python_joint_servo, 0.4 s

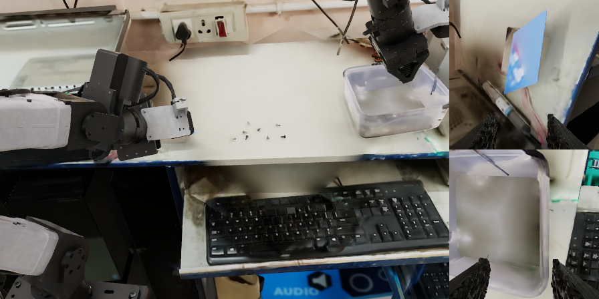R joints 25 121 116 -80 25 101, 416 -195 156, 24 -35 -90, -96 -24 -16, 47. L joints -19 60 27 -9 -18 63, 298 257 101, 76 5 -65, -63 -23 -74, 38. Camera -245 2 556, 73 15 -67, 13 -99 -8
right.servo_j([0.433, 2.118, 2.032, -1.396, 0.436, 1.761])
right.gripper.move(0.047)
left.servo_j([-0.339, 1.054, 0.463, -0.162, -0.310, 1.106])
left.gripper.move(0.038)

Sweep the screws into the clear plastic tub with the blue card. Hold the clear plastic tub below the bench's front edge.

right.servo_j([0.442, 2.147, 2.075, -1.482, 0.474, 1.811])
left.servo_j([-0.307, 1.095, 0.375, 0.061, -0.261, 1.276])
left.gripper.move(0.037)
